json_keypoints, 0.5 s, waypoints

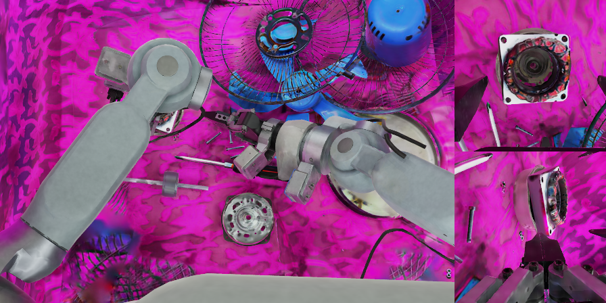R 390 79 64, 34 83 -44, 25 37 90, 0. L 408 172 93, 15 17 -97, 95 -28 10, 100. Camera 110 33 1202, 19 1 -98, 4 -100 0
{"right": {"points": [349.8, -21.1, 116.4, 387.9, 75.1, 54.8, 392.8, 82.6, 72.7]}, "left": {"points": [389.9, 151.5, 209.8, 465.5, 154.7, 99.1, 351.1, 188.4, 86.8]}}

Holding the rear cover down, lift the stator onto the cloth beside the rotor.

{"right": {"points": [344.9, 4.8, 106.4, 383.0, 101.0, 44.8, 387.9, 108.4, 62.8]}, "left": {"points": [396.4, 148.8, 190.2, 466.4, 154.3, 75.5, 350.2, 188.8, 70.4]}}
